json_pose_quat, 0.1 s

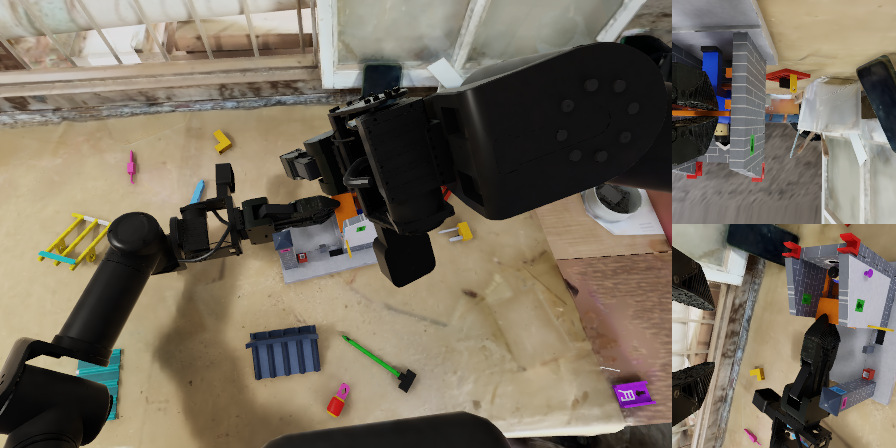R 461 20 297, 60 25 -76, -39 92 -1, 50. L 473 -3 93, 17 -98 -6, 1 -6 100, 5. Camera 164 16 718, 40 -3 -91, -7 -100 0
{"right": {"position": [0.461, 0.020, 0.297], "rotation": [0.338, -0.188, 0.920, 0.065], "gripper": 0.050}, "left": {"position": [0.473, -0.003, 0.093], "rotation": [0.683, 0.725, 0.062, 0.060], "gripper": 0.005}}

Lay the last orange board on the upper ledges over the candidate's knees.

{"left": {"position": [0.473, -0.007, 0.093], "rotation": [0.671, 0.736, 0.060, 0.062], "gripper": 0.000}}
